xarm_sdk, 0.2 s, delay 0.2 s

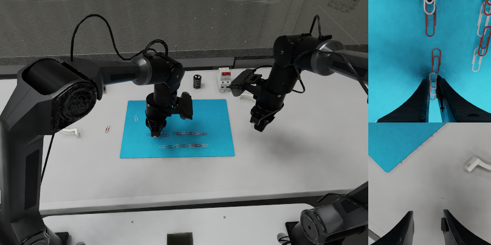R 260 -222 99, -3 0 -100, 75 -66 -2, 26. L 308 60 25, -1 12 -99, -100 2 1, 9. Camera -148 -5 596, 64 -2 -76, -4 -100 0
right.set_servo_cartesian([260.4, -221.9, 99.4, -178.8, 1.3, 48.8])
right.set_gripper_position(221)
left.set_servo_cartesian([308.1, 59.8, 24.7, 179.2, 6.8, -91.5])
left.set_gripper_position(73)

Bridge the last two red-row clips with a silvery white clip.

right.set_servo_cartesian([260.2, -221.8, 99.3, -178.7, 1.3, 48.9])
right.set_gripper_position(227)
left.set_servo_cartesian([308.3, 58.4, 20.5, 179.6, 6.4, -91.5])
left.set_gripper_position(0)
